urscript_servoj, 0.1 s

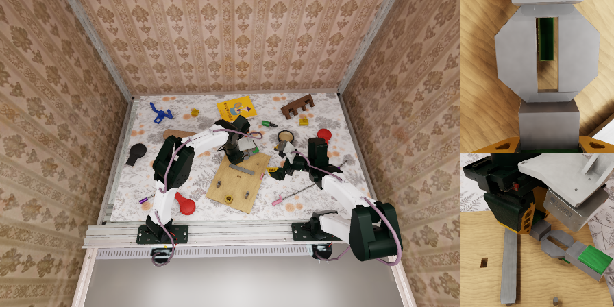R joints 8 64 26 1 -50 -31, 257 -140 146, 39 83 -39, 91 -42 2, 93. L joints -41 121 93 -53 5 26, 317 7 51, 4 -17 -98, -93 -38 2, 24. Camera -169 16 958, 49 2 -87, -1 -100 -3
servoj([0.1483, 1.1116, 0.4512, 0.0207, -0.8750, -0.5419]) # right
rq_move(0) # right
servoj([-0.7226, 2.1084, 1.6201, -0.9269, 0.0903, 0.4524]) # left
rq_move(190) # left

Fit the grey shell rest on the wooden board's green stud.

servoj([-0.7232, 2.1088, 1.6261, -0.9264, 0.0900, 0.4503]) # left
rq_move(255) # left
